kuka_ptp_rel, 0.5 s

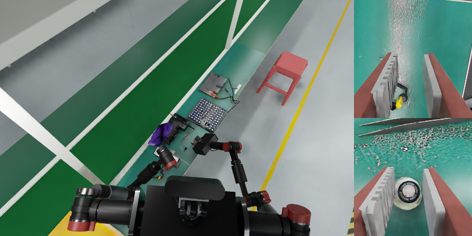R joints 127 -95 -105 -63 33 67 -42, 502 -39 29, 40 55 -73, 81 -58 0, 19. L joints -101 -113 149 -111 12 126 -28, 331 102 106, 18 -9 -98, -43 -90 0, 18. Camera -93 40 1276, 53 3 -85, 8 -100 1

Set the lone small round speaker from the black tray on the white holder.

R: PTP_REL {A1 -0.17, A2 0.31, A3 0.23, A4 -2.48, A5 -0.29, A6 2.12, A7 1.00}
R: GRIP(23.7)
L: GRIP(17.3)
